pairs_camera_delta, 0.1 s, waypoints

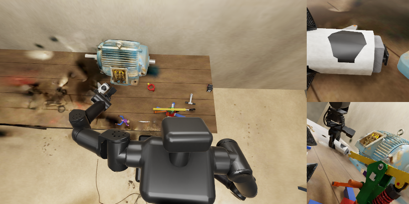R 135 218 1049, -75 -60 27, 40 -9 91, 27. L -495 -80 1205, -52 -33 79, 52 61 60, 65. Camera 1179, 0 -29 -96

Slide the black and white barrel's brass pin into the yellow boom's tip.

R: position x=+1 y=+0 z=+0 grip=+1 | L: position x=+0 y=+1 z=-32 rotation rx=+2.1 ry=-2.3 rz=+6.1 grip=-41
